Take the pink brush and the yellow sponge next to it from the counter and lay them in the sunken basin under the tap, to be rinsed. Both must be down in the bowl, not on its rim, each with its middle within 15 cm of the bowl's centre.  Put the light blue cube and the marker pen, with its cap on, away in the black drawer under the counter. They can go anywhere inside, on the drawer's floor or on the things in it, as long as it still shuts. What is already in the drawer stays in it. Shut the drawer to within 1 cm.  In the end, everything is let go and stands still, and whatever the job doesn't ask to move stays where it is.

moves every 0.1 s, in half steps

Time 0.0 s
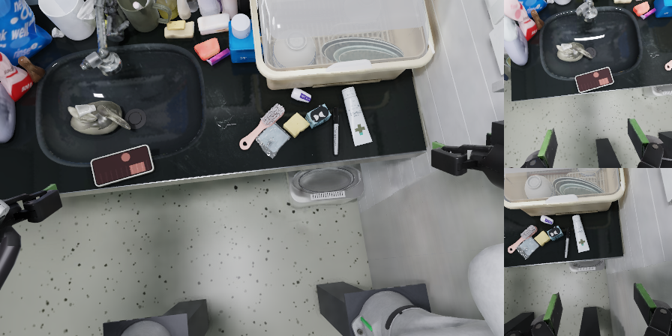C578 R587651296495589546599497515087e593605147 L411650275493589545599501514088e448605130

R492522501494494496460
R482544504490488491460
R473564508484486489460
R474564509486486489462
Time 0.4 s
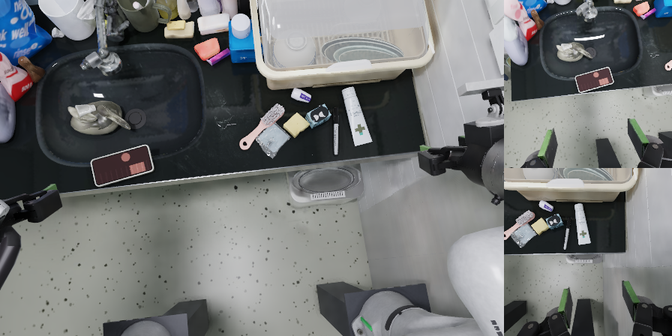C578 R583661297497592538597493524060e594600152 L411650275493589545599501514088e448605130

R477560508486486489472
R476560506488486488481
R475562507487486486491
R473566508487486486500
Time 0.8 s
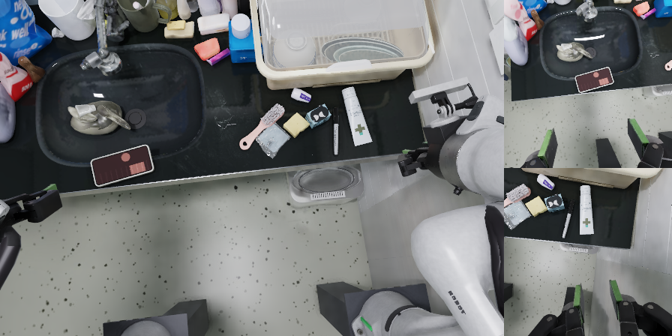C578 R578674298503596529593487535036e594593161 L411650275493589545599501514088e448605130

R484540507492492492500
R485538506492492492500
R482548504490488487500
R470572507486486484500
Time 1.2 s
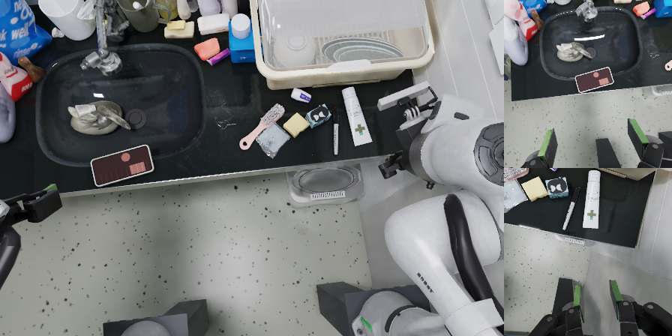C578 R574684298508597522588483544036e592587171 L411650275493589545599501514088e448605130

R480544509494492492500
R485536506494492492500
R482546504492488486500
R472572506487486481500
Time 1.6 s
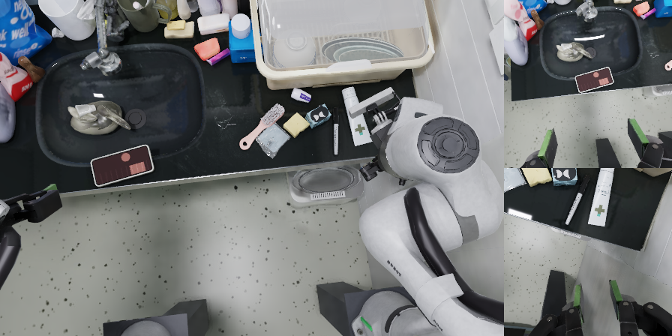C578 R570695299515597517582478553036e589582182 L411650275493589545599501514088e448605130

R481546511493494490500
R486538508495494489500
R485548505494488485500
R473574503490488483500
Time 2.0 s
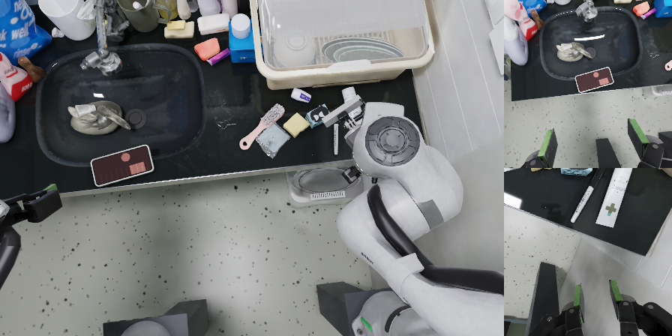C578 R565706300523596513576474560036e584579196 L411650275493589545599501514088e448605130

R483546510495494489500
R488536507497492488500
R485548500497488484500
R475574498494488481500
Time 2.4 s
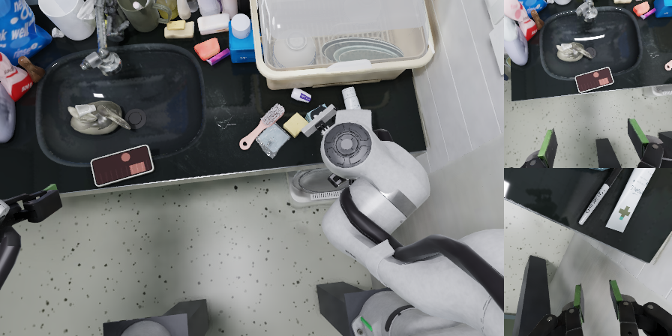C578 R562717300532594511568469567036e580578210 L411650275493589545599501514088e448605130

R484548507497494488500
R487538506500492489500
R488548497500488485500
R475574489498488481500
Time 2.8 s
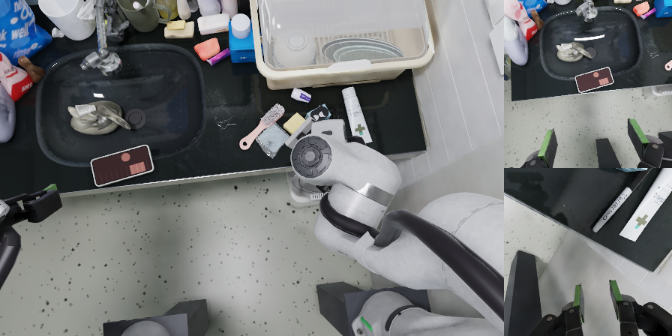C578 R558728299541591512559464572036e576580224 L411650275493589545599501514088e448605130

R485548500499492487500
R489538500503492488500
R491548489504488485500
R480574478503486481500
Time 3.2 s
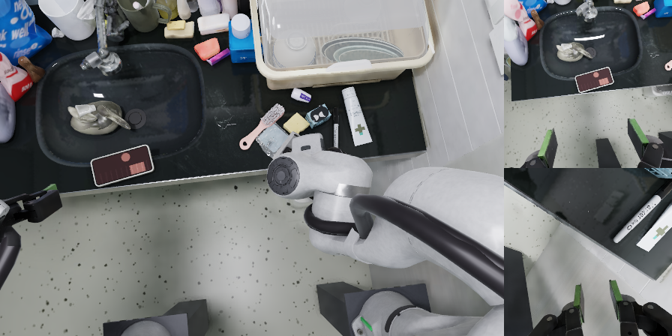C578 R555738297549586517549458576036e572585237 L411650275493589545599501514088e448605130

R486548493501492488500
R493536494507490490500
R496544480509484490500
R490570463509484485500
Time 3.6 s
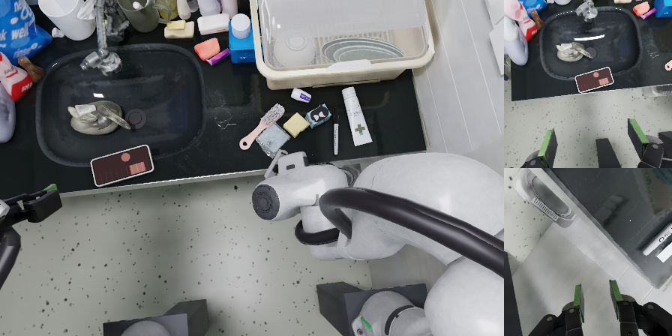C578 R553749293554581525538451579036e566591247 L411650275493589545599501514088e448605130

R492546482507492490500
R492540497509490491500
R495550493512484488500
R490574478513484485500
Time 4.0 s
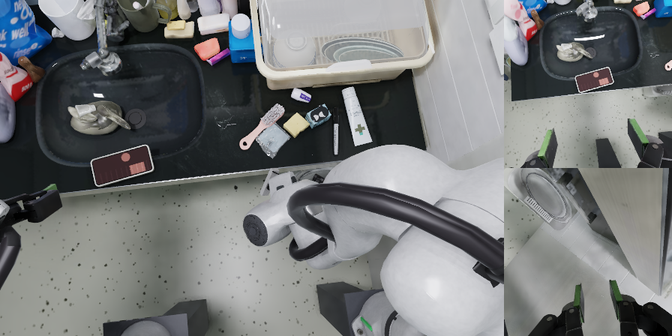C578 R552759289557574535526443578036e558600256 L411650275493589545599501514088e448605130

R484574494516486486500
R486566513517486490500
R490568513517484490500
R489572514517486490500
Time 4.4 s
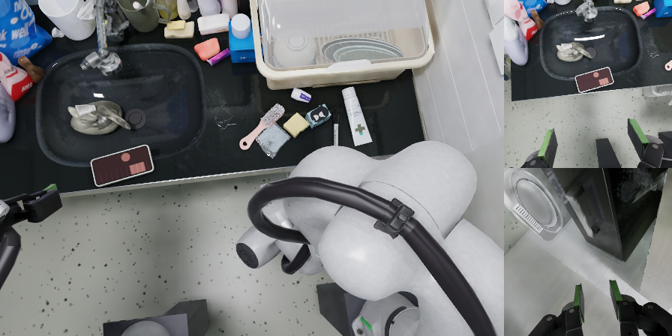C578 R550774290558564550512433573036e544617263 L411650275493589545599501514088e448605130

R484566522519488489500
R483566527520488491500
R490544517513492494500
R491544519512492497500
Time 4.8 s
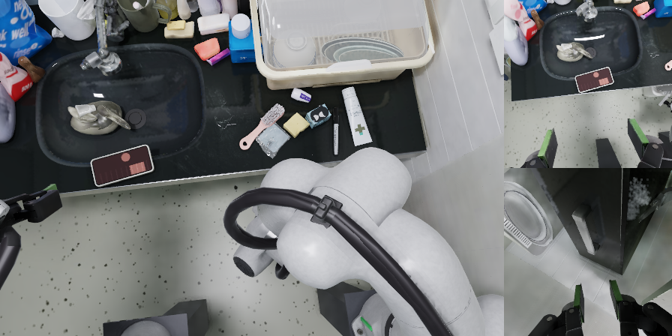C578 R547785294558554561503424565036e533634264 L411650275493589545599501514088e448605130

R489544529515492495500
R489558529517490495500
R490550517514492496500
R488530518510494498500
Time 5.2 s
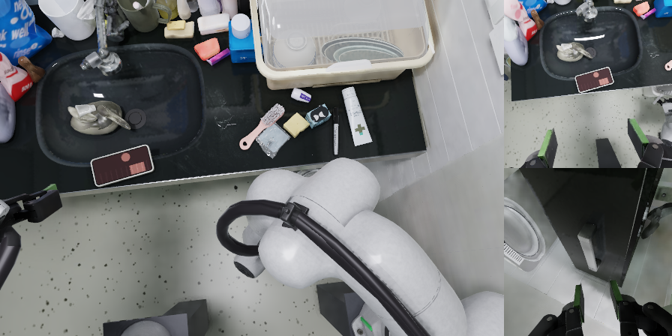C578 R545794299555546569497418557036e527646263 L411650275493589545599501514088e448605130

R494522520508496499500
R496526515508496499500
R496524511506496499500
R495516509
